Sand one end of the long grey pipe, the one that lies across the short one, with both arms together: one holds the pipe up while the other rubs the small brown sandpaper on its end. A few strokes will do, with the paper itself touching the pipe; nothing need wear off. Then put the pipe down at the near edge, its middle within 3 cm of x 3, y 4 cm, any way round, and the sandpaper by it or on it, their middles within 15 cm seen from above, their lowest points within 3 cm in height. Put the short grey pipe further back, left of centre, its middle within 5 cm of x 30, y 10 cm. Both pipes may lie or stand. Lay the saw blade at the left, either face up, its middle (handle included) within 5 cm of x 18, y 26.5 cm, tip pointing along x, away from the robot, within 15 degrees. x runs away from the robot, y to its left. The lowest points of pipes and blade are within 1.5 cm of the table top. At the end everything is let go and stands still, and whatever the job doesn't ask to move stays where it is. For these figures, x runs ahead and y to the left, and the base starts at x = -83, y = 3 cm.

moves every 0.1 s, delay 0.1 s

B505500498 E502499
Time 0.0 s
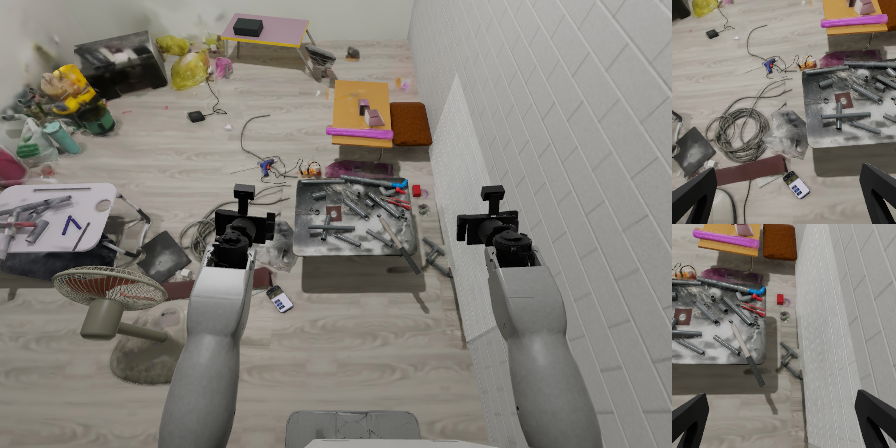C559 R589681361510563577599486498089e578649211 L443679362493561579599514497090e449649211 E500560

B510500499
B515500500
B519500500
B520500500
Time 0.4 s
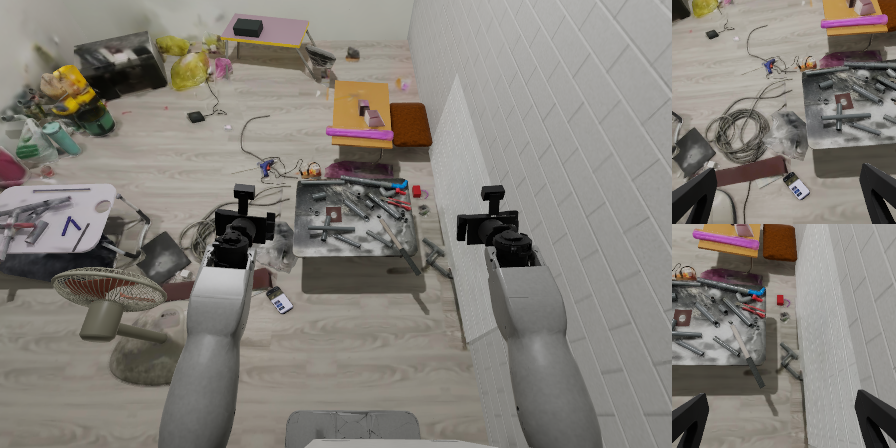C560 R593684364509563577599486499089e584651213 L448681363493561579599514498090e455651212 E500560

B520500500
B520500500
B520501500
B520501499
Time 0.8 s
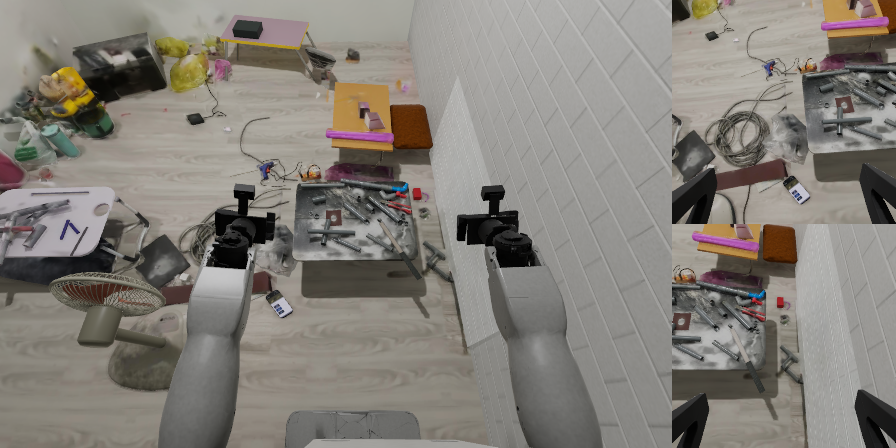C559 R594683362510563577599486498089e581651212 L448681364494561579599514497090e452651212 E500560

B520501499
B520501500
B520501500
B520501500
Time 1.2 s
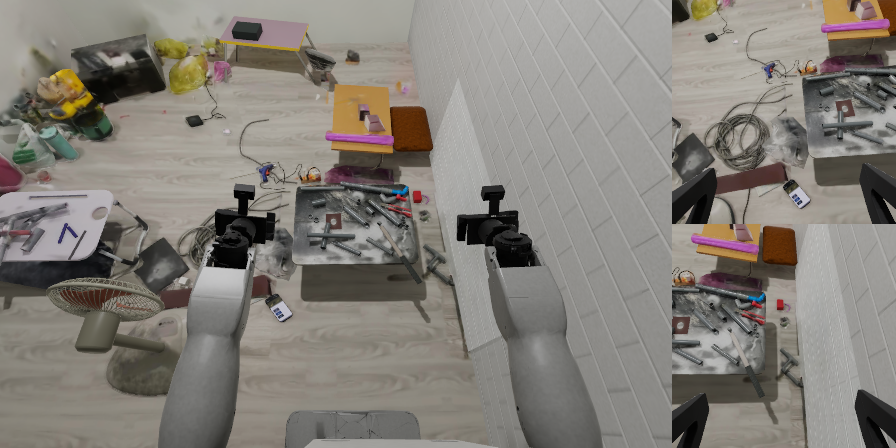C560 R590683363510563577599486498089e579651213 L445681365494561579599514497090e450651213 E500560

B521501499
B521501499
B521501500
B520501500
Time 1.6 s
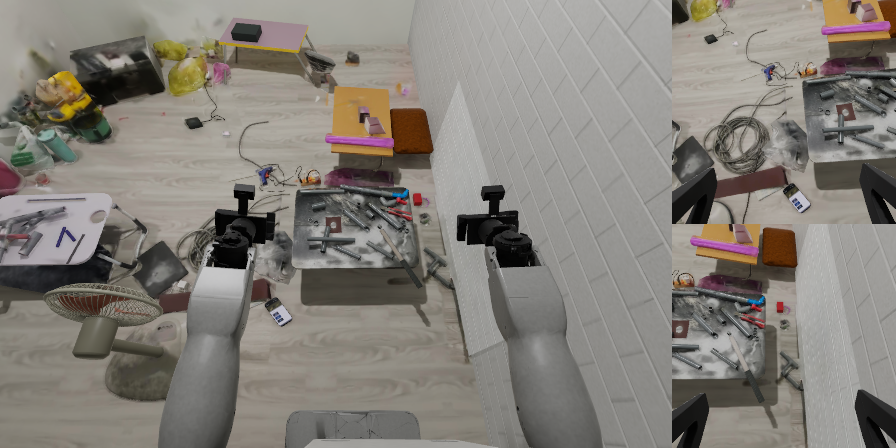C559 R592680367509563577599486500089e582647216 L446677366492561579599514499090e453648214 E500560

B520501500
B520501500
B520501499
B520501500
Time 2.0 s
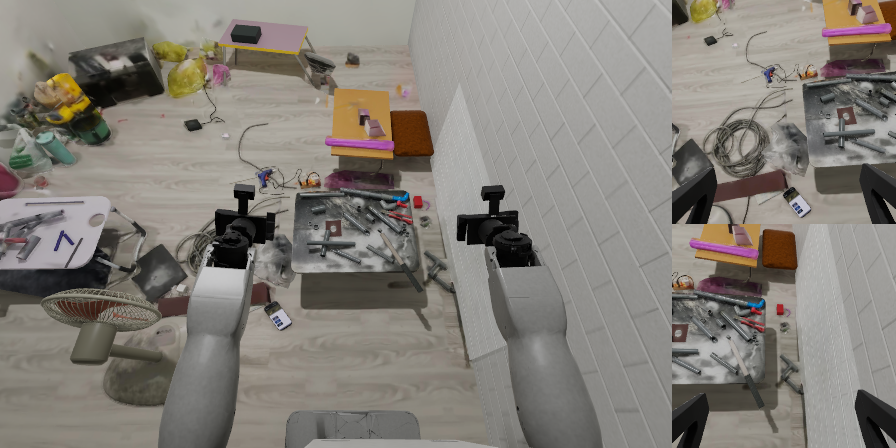C559 R589679363510563577599486498089e578646213 L444676364493561579599514497090e449646212 E500560

B520502500
B520502500
B520502500
B520502499
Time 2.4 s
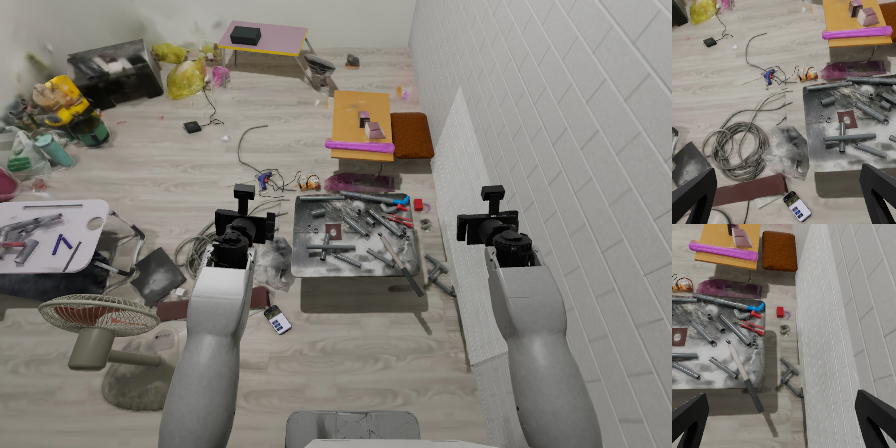C560 R590684360509563577599486500089e581652210 L444682359492561579599514499090e452652208 E500560

B520502500
B520501500
B520501500
B520501500
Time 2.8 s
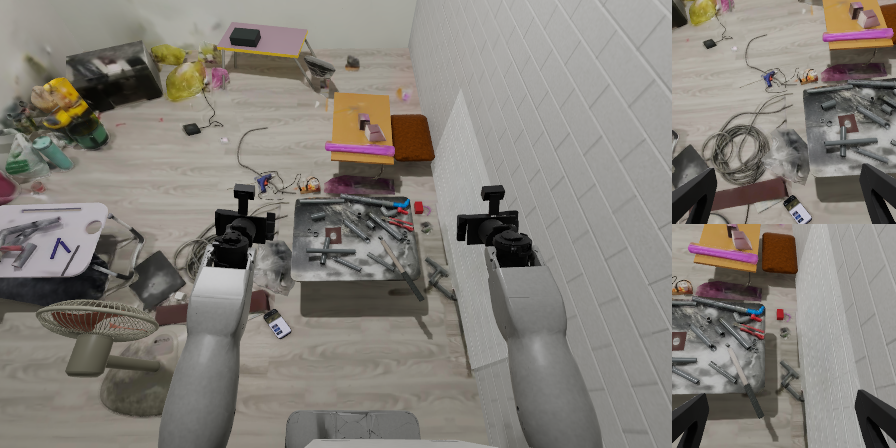C560 R587680363511563577599486498089e575648213 L442678365494561579599514497090e446648213 E500560

B521501500
B521502500
B521502499
B520502499
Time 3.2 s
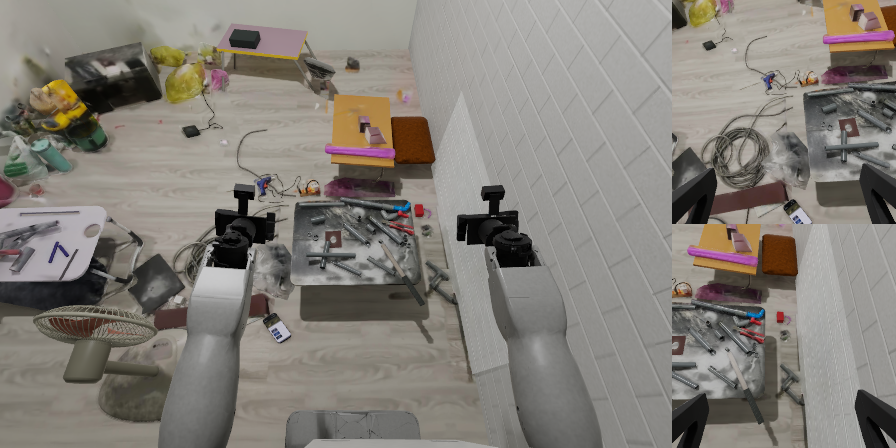C560 R594680364510563577599486498089e583648214 L448678365493561579599514497090e454648213 E500560

B520502500
B520501500
B520501500
B520501500
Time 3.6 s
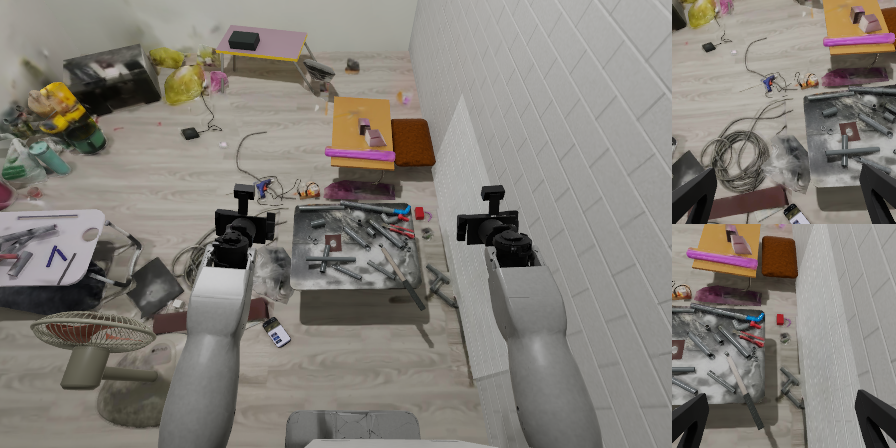C559 R589683366510563577599486498089e577651215 L443681367494561579599514497090e448651216 E500560

B520502500
B520502500
B520502500
B520502499
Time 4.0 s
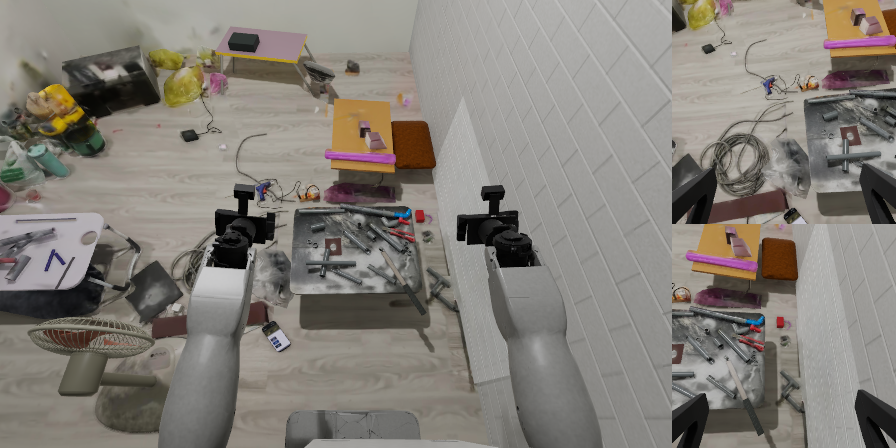C561 R587685362510563577599486499089e576653211 L442683363493561579599514497090e447653211 E500560

B520501499
B520501500
B520501500
B520501500
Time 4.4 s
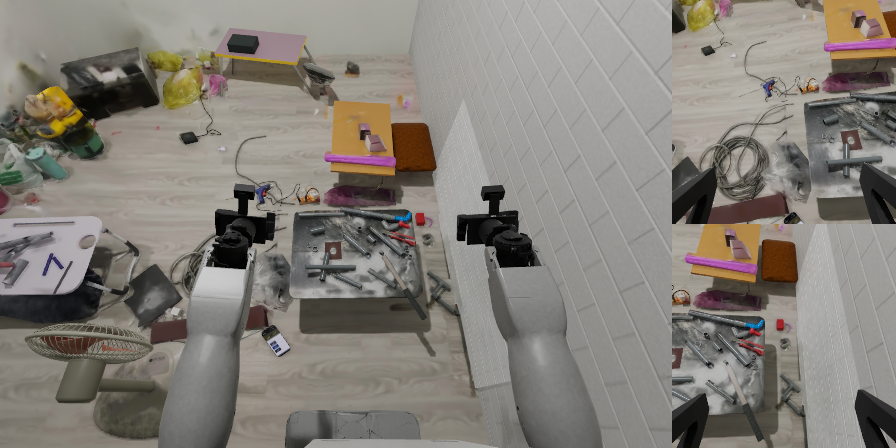C559 R590681364510563577599486498089e578649214 L444679366494561579599514497090e449649214 E500560

B521502500
B521502500
B521502500
B520502499
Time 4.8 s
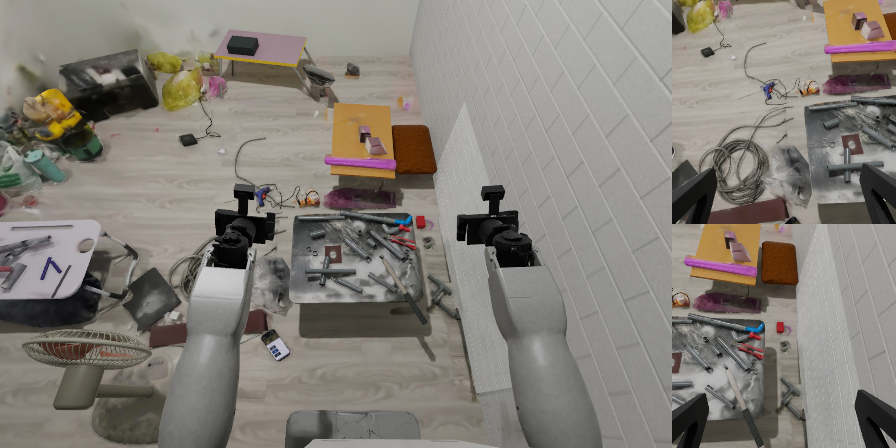C560 R589682365510563577599486498089e577650215 L443680367494561579599514497090e448650215 E500560

B520501500
B520501500
B520501500
B520501500
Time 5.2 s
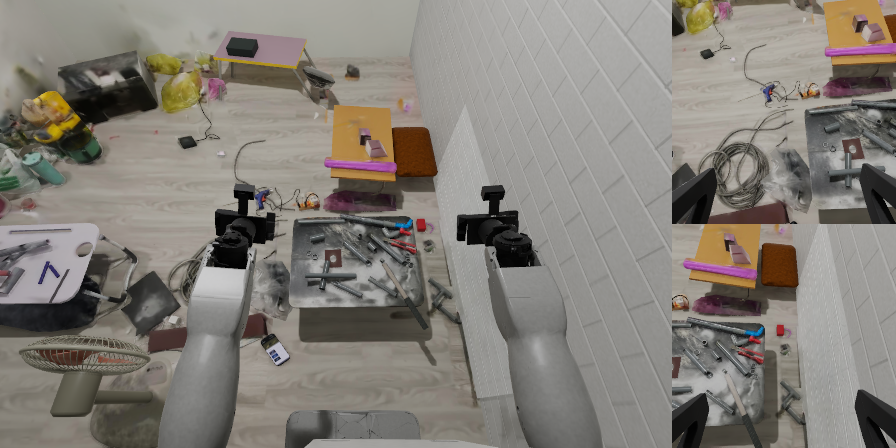C559 R589681368510563577599486499089e578649218 L443679369493561579599514498090e449649217 E500560

B520502499
B520502499
B520502500
B520502500
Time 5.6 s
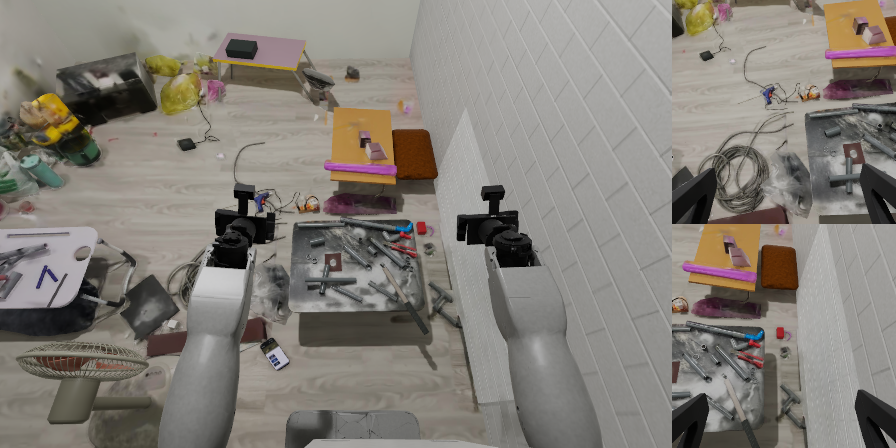C560 R596684361510563577599486498089e585651211 L451681363494561579599514497090e456652211 E500560

B520501500
B520501500
B520501500
B520501500
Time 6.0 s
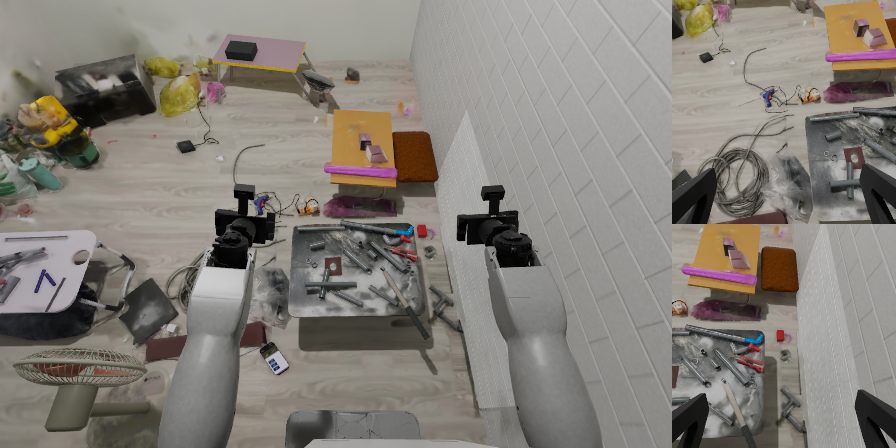C560 R590683362510563577599486498089e579650212 L445680364494561579599514497090e450651212 E500560

B521502500
B521502499
B521502500
B520502500
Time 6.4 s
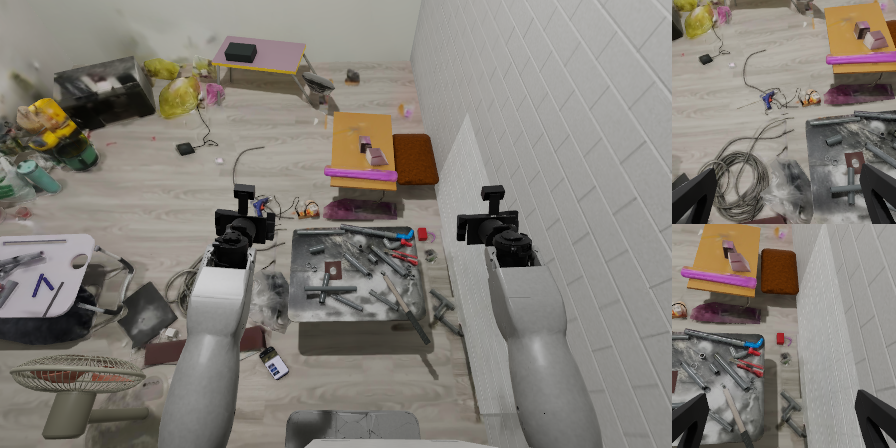C560 R595688364511563577599486498089e582656214 L449686366494561579599514496090e453656214 E500560

B520501499
B520501500
B520501500
B520501499
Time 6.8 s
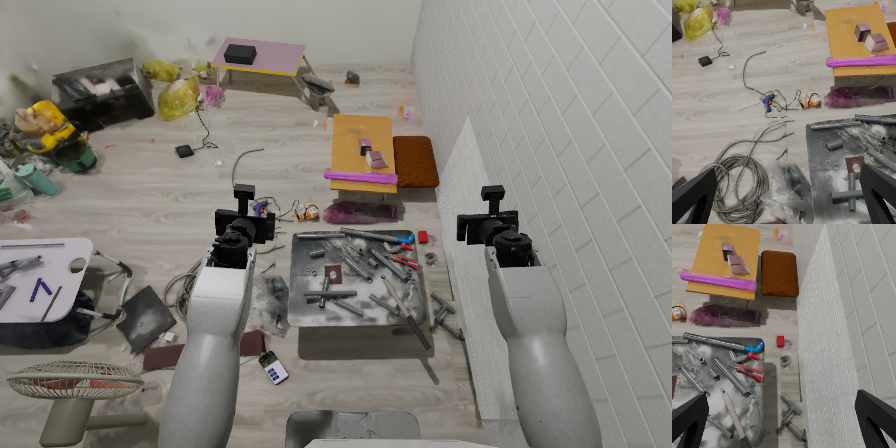C560 R590683360510563577599486498089e578650210 L444680362494561579599514497090e449650211 E500560

B520502499
B520502500
B520502500
B520502500
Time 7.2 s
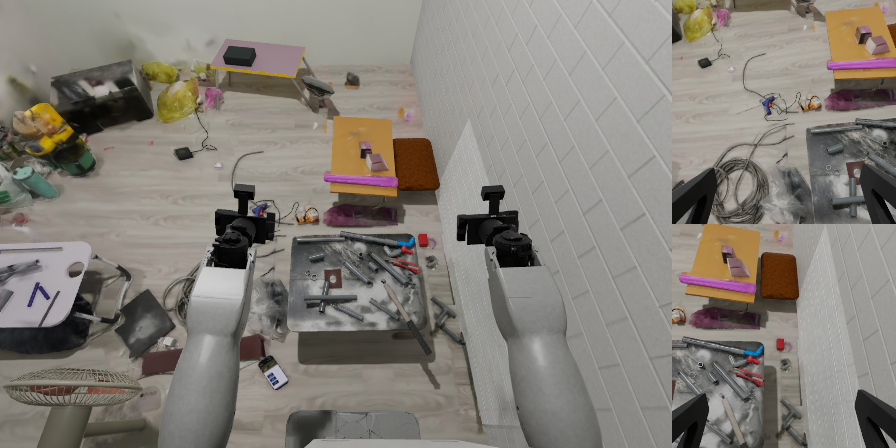C560 R590683360510563577599486498089e578650210 L444680362494561579599514497090e449650210 E500560

B520501500
B520501500
B520501500
B520501500
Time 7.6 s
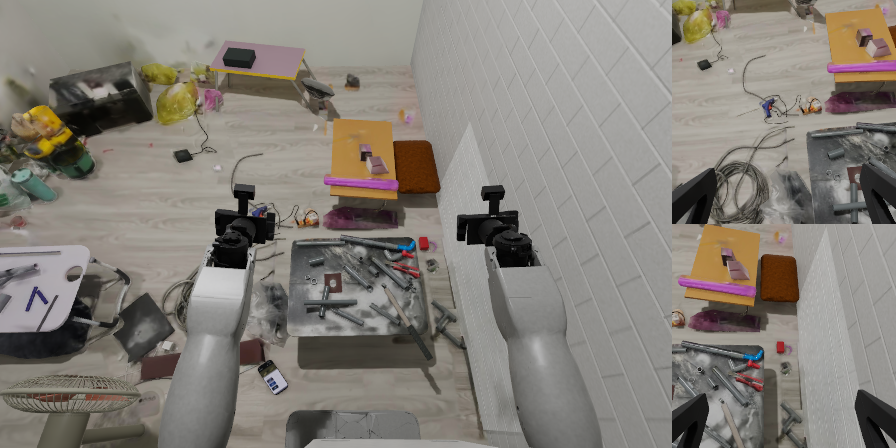C559 R587683366509563577599486499089e577650216 L442680366493561579599514498090e448651214 E500560

B520502500
B520502500
B521502499
B521502499
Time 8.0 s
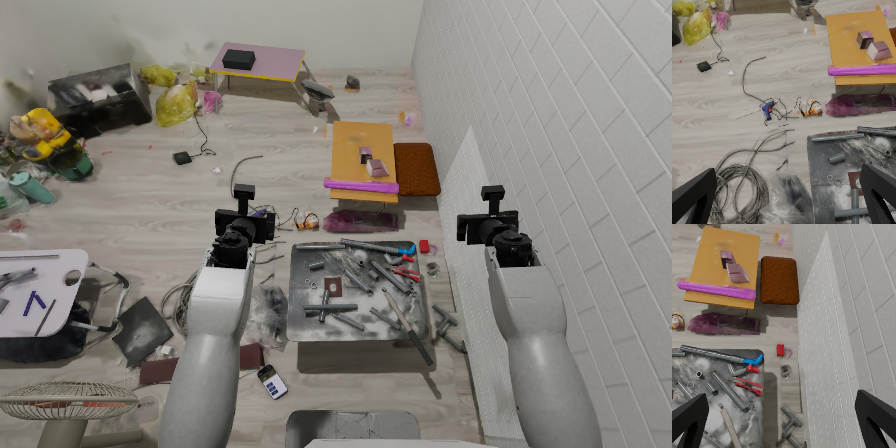C559 R592683364510563577599486498089e580650214 L446680366494561579599514497090e451651214 E500560

B521501500
B520501500
B520501500
B520501500
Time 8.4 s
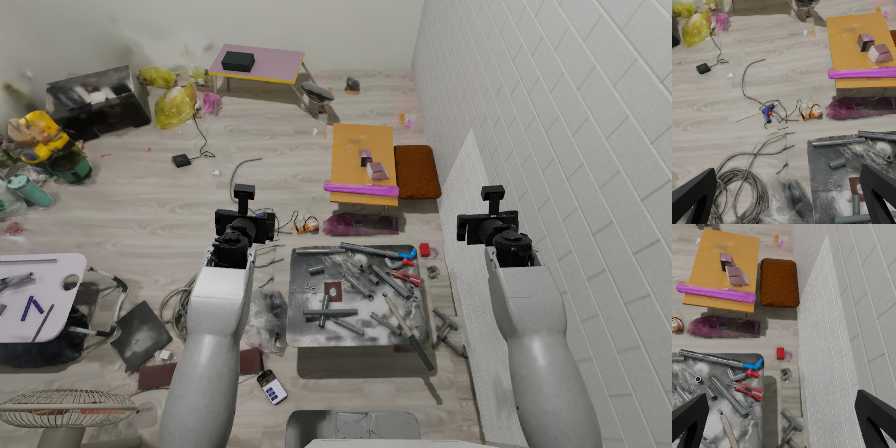C560 R591683362510563577599486498089e580650212 L446680363493561579599514497090e451650212 E500560

B520501500
B520502499
B520502499
B520502500
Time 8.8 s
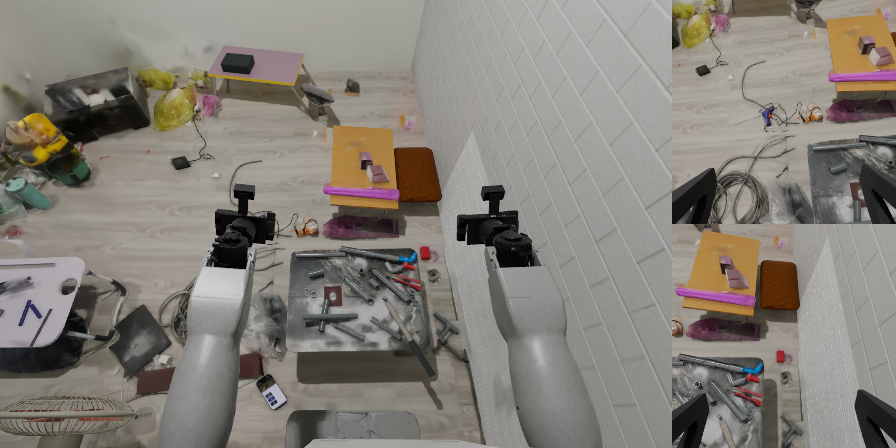C560 R591683364510563577599486498089e579650213 L445680365494561579599514497090e450651213 E500560

B520502500
B520501500
B520501500
B520501500
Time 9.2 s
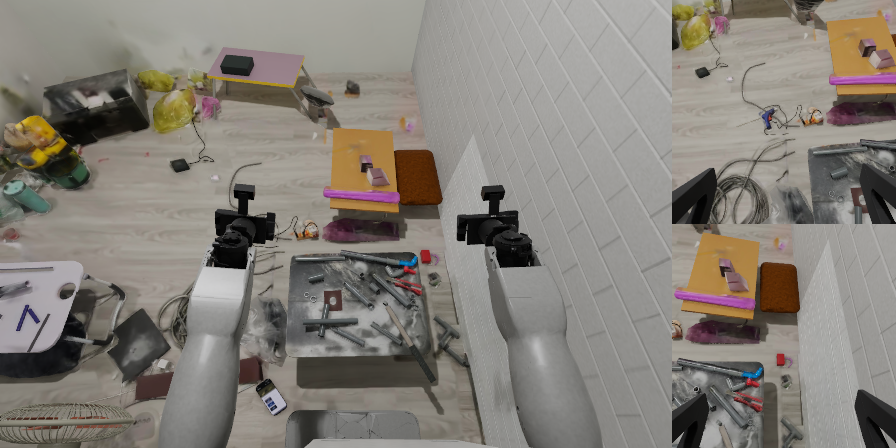C561 R589684357511563577599486497089e575652207 L443682361495561579599514495090e446652209 E500560

B520501500
B521501500
B521502500
B521502499
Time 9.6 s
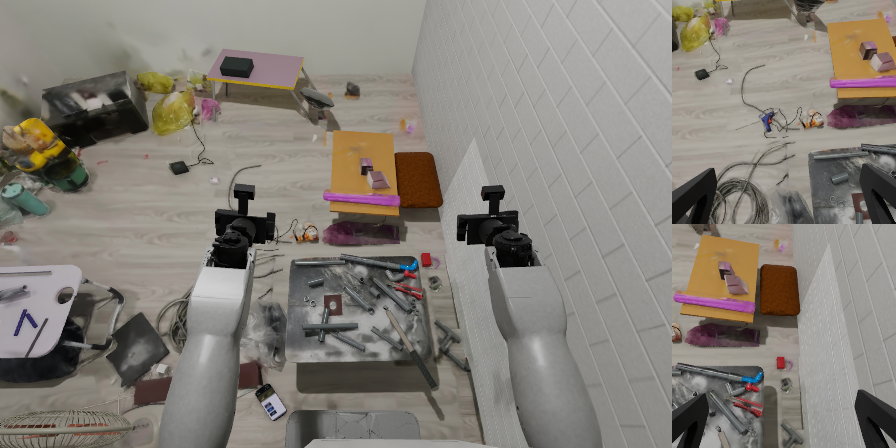C560 R589683362510563577599486498089e578651212 L444681364494561579599514497090e449651212 E500560

B520502499
B520502500
B520501500
B520501500
